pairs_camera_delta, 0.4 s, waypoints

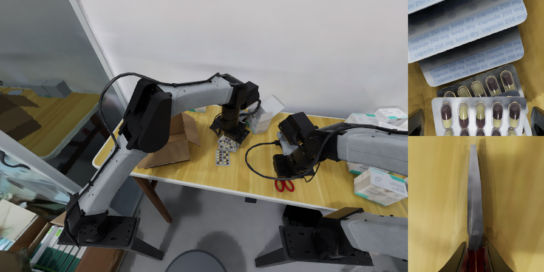R 258 123 553, 0 48 88, 100 -2 2, 15. L 97 11 652, 8 59 81, 80 45 -40, 87. Camera 531, -3 -65 -76

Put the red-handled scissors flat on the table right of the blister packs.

R: position x=+4 y=+3 z=+9 rotation rx=+1.4 ry=+1.1 rz=-0.3 grip=-2 | L: position x=+0 y=+0 z=+0 rotation rx=+0.1 ry=+0.1 rz=+0.0 grip=-16
